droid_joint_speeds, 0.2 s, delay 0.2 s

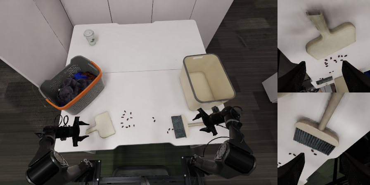R joints -31 87 -48 20 67 20, 217 -354 130, 3 37 -93, -88 -43 -20, 63. L joints 40 87 -35 -39 60 -19, 213 323 115, 22 -52 -82, 96 -4 28, 61. Camera 10 5 1005, 45 -1 -89, -4 -100 -1

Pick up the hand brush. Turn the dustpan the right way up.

[-0.21, 0.58, -0.15, 0.12, -0.02, 0.22, 0.38, 0.22, 0.50, -0.04, -0.22, -0.03, -0.12, 0.39]
